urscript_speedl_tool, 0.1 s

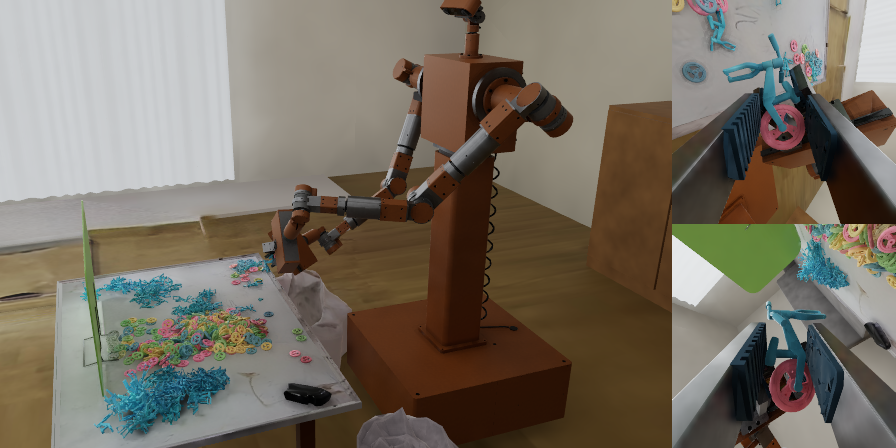R -188 755 1761, -46 -4 -89, 55 77 -32, 24. L -176 736 1740, -30 67 68, -15 -74 66, 29. Camera 930, 0 34 94, 100 0 0

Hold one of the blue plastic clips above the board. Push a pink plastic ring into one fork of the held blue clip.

speedl(in_tool([0.000, 0.000, 0.000, 0.00, 0.00, 0.00]), a=5) # right
rq_move(255) # right
speedl(in_tool([-0.014, 0.021, 0.006, -0.14, -0.14, -0.11]), a=5) # left
rq_move(255) # left
